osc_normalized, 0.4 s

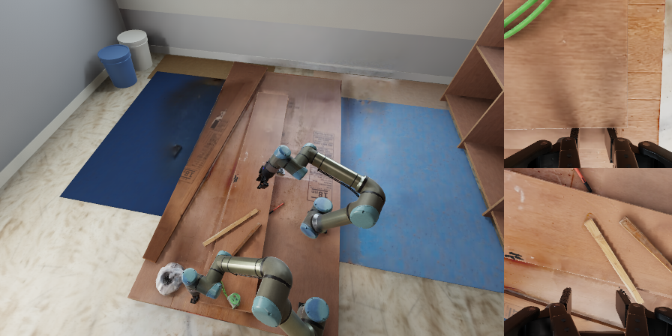R 402 -264 363, 39 5 -92, -26 96 -6, 52. L 624 313 15, 0 0 -100, -1 100 0, 30. Camera 239 687 1669, 13 -62 -77, -98 -21 0

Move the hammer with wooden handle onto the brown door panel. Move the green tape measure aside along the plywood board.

[0.036, 0.127, -0.081, -0.024, 0.043, 0.093, -0.18, 0.023, -0.002, 0.017, 0.000, 0.000, 0.000, 0.31]
